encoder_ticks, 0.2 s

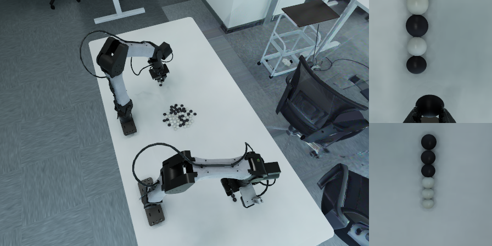R joints -14 113 96 -74 0 75, 359 -321 123, -1 0 -100, -100 0 1, 93. L joints 30 95 59 -48 0 -62, 262 385 60, 9 6 -99, 99 3 10, 15. Camera 88 -423 994, 18 46 -87, 93 -37 0
1883,3329,3144,1202,2051,2905,93,2394,3128,2724,1503,2045,1345,15

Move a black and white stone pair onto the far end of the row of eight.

1883,3329,3144,1202,2051,2905,94,2393,3165,2702,1531,2047,1362,11
